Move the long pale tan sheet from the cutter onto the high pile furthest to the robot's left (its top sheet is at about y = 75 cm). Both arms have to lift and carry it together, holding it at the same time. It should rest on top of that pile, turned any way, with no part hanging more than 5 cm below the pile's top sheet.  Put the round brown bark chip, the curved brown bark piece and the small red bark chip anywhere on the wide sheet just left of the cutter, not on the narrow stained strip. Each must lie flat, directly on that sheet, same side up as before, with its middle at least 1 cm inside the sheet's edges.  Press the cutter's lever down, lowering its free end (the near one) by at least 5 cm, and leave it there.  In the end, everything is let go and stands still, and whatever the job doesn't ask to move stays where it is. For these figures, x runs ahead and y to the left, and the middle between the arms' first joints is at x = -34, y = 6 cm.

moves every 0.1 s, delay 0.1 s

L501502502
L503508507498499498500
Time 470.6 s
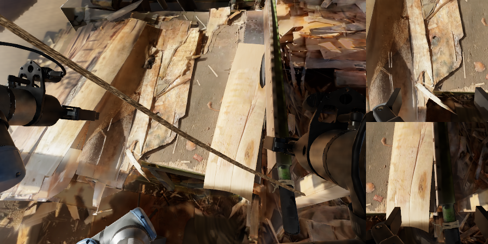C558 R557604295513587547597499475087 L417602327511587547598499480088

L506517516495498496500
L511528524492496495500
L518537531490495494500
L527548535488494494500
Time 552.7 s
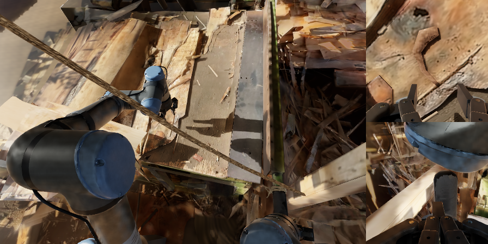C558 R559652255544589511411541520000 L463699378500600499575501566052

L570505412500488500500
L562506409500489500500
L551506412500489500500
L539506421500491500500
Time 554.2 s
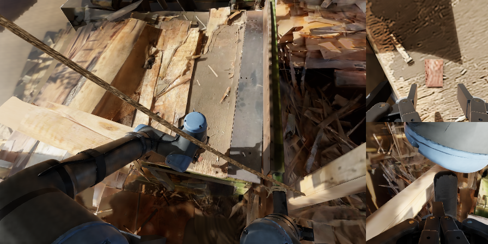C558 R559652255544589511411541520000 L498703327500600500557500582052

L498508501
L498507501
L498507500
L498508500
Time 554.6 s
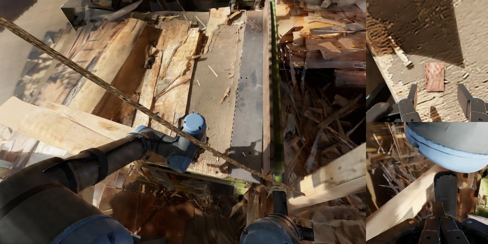C558 R559652255544589511411541520000 L497705327500600500557500582052

L498507500
L498507501
L498506501
L499506500
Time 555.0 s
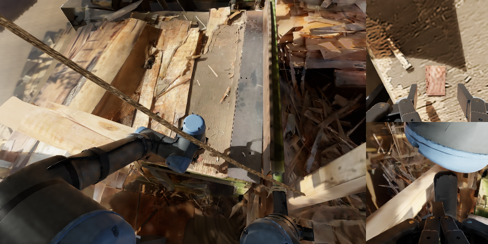C558 R559652255544589511411541520000 L497707327500600500557500582052

L499505500
L499504500
L499504500
L499504500
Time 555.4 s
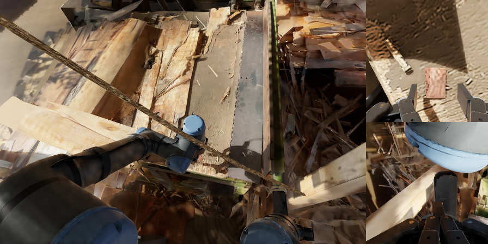C558 R559652255544589511411541520000 L497709327500600500557500582052

L499505500
L499504500
L500505499
L500504500
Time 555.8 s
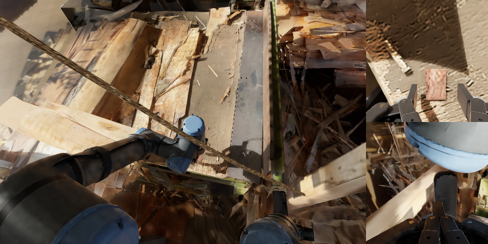C558 R559652255544589511411541520000 L497710328500600500557500582052

L500505500
L499504500
L500504500
L499504499
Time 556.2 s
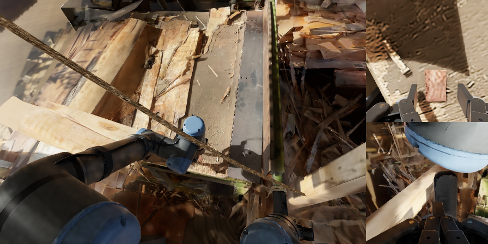C558 R559652255544589511411541520000 L497711328500600500557500582052

L500504499
L500503499
L500502500
hold
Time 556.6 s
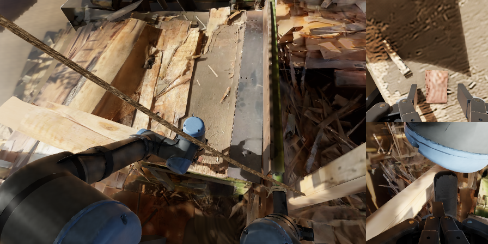C558 R559652255544589511411541520000 L497711327500600499557500582052

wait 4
L500500500500500500460
L500500500500500500460
L500500500500500500460
L500500500500500500464
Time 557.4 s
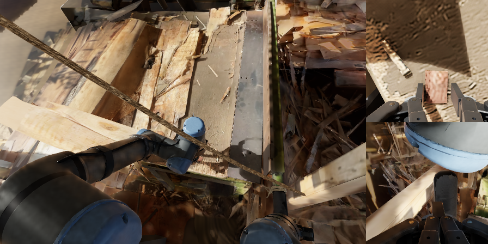C558 R559652255544589511411541520000 L497712327500600499557500582031

L499498499500500500474
L499499500500500500474
L499498499500500500474
hold
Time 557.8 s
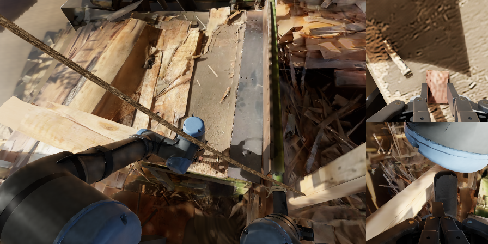C558 R559652255544589511411541520000 L496711327500600499557501582026

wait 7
L500494500
L500488500
L500483500
L500483501
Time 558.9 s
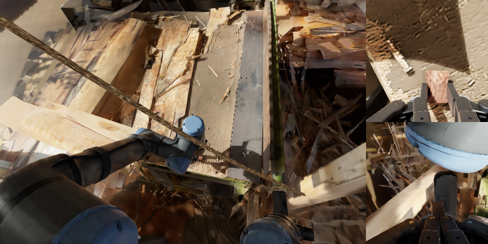C558 R559652255544589511411541520000 L496709327500600499557501582026

L500483501
L500483500
L500489500
L500495501
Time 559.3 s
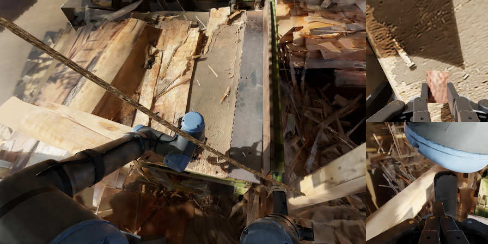C558 R559652255544589511411541520000 L496702327500600499557501582026

hold
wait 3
L500500506
L500499523
L499497548
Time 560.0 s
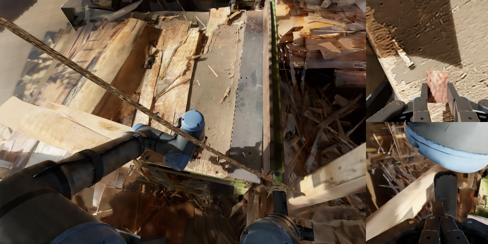C558 R559652255544589511411541520000 L496702329500600499557500582026

L495496573
L489497591
L481498602
L473501607
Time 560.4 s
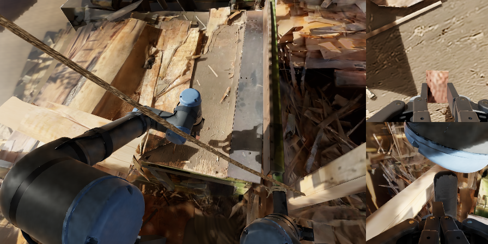C558 R559652255544589511411541520000 L494700355500600500557500582026

L464502607
L458505600
L455506589
L458508573
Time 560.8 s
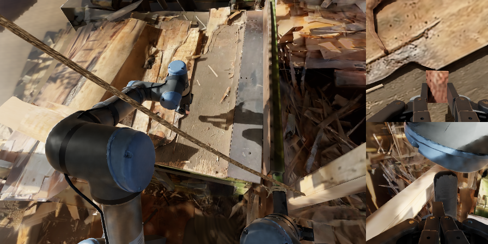C558 R559652255544589511411541520000 L480701393500600500557500582026

L464506555
L476505533
L489503514
L497502503
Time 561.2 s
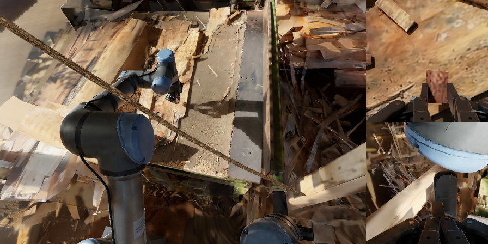C558 R559652255544589511411541520000 L469702411500600500557500582026

hold
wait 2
L500507500
L500512500
L500514500
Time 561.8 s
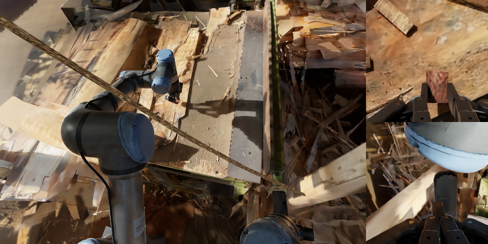C558 R559652255544589511411541520000 L468704411500600499557501582026

L500511500
L500508500
L500506500
L500504500
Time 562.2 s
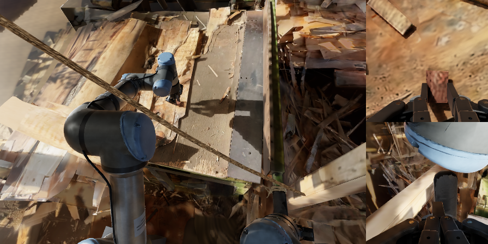C558 R559652255544589511411541520000 L468707411500600499557501582026

L500503499
L500502499500500500516
L500502499500500500516
L500500500500500500516
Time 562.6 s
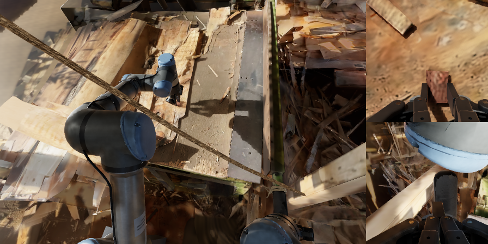C558 R559652255544589511411541520000 L468708411500600499557501582029

L500500500500500500510
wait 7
L500494500
L500488500
L500483501
